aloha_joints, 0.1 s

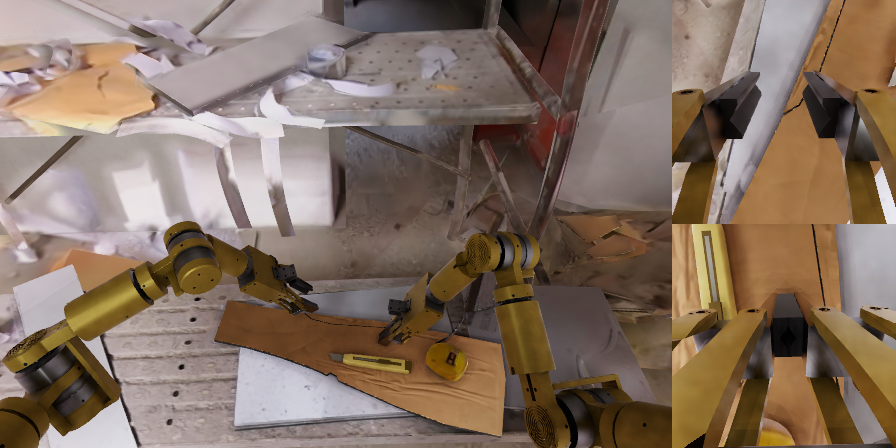R joints -54 95 98 -83 9 104 -63, 518 -95 37, 17 35 -92, 97 -24 9, 0. L joints 22 78 -29 -69 -57 70 14, 588 73 97, 30 -48 -83, -95 -26 -19, 36. Camera -43 3 935, 72 0 -69, -1 -100 -2
[0.381, 1.362, -0.508, -1.212, -0.993, 1.229, 0.244, 0.39, -0.948, 1.651, 1.708, -1.445, 0.160, 1.815, -1.105, 0.00]

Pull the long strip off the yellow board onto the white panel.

[0.345, 1.456, -0.493, -0.977, -1.096, 1.112, 0.489, 0.41, -0.951, 1.650, 1.709, -1.431, 0.160, 1.806, -1.108, 0.00]
